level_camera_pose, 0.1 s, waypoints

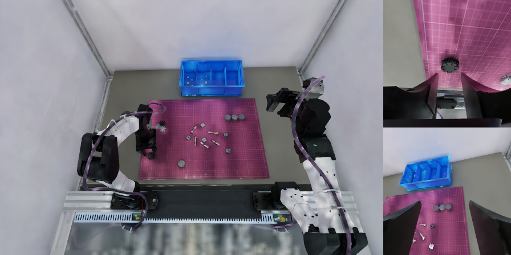R 299 635 464, -6 17 98, 96 28 1, 84. L -242 915 376, 0 100 0, 99 0 13, 38. Camera 957, -4 88 48, 100 4 0
R575659366494517598596528501084 L440729344500600500599500513038

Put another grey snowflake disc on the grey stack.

L449726375501600500590499544038
